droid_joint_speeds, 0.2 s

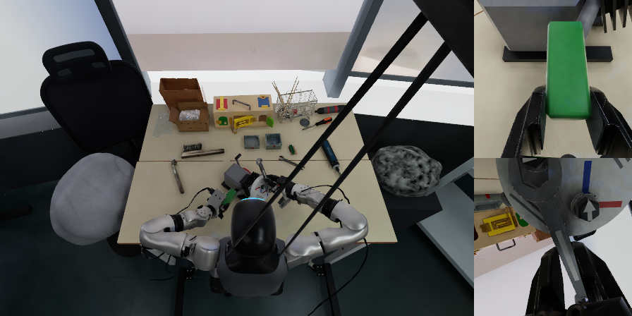R joints -92 -91 95 -32 -85 -4 -4, 298 -65 186, 56 71 -42, -77 63 5, 14. L joints 128 121 101 -41 -78 6 18, 237 103 78, 61 -48 -63, -62 -79 0, 30. Camera -153 33 1061, 53 2 -85, 3 -100 -1

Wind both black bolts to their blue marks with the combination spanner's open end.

[0.13, -0.02, 0.07, -0.04, -0.11, 0.14, 0.01, 1.00, 0.00, 0.00, 0.00, 0.00, 0.00, 0.00, 0.00, 1.00]
